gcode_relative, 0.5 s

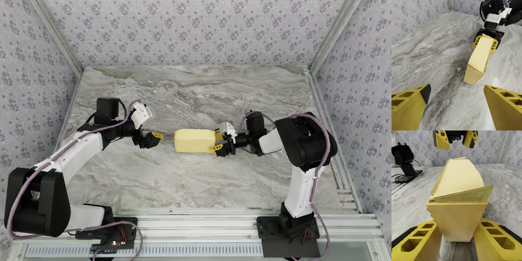R 299 -58 52, 1 97 -24, 100 -2 -3, 41. L 318 146 145, 37 -76 -54, -90 -44 1, 83. Camera -112 -3 855, 50 1 -86, 0 -100 -1

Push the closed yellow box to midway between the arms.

T1 G91 G1 X-0.6 Y0.8 Z-0.1 A0.0 B0.0 C0.0 S40.3
T2 G91 G1 X0.1 Y0.0 Z-0.4 A0.0 B0.0 C0.0 S83.7
